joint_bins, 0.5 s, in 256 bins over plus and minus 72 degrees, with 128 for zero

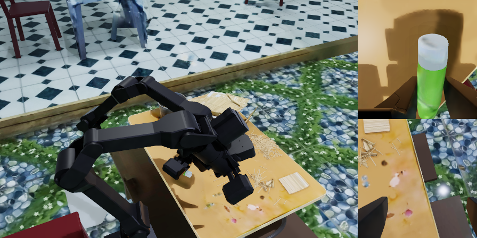R joints -14 62 64 -53 -1 -1, 280 -318 225, 60 -14 -79, -22 -98 0, 60. L joints -55 134 116 -85 -1 5, 233 -77 51, -11 19 -98, -87 -50 1, 18. Camera -88 -734 839, 33 71 -62, 91 -42 0

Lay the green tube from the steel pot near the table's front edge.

128 128 128 128 128 128 178 128 132 126 132 128 128 41
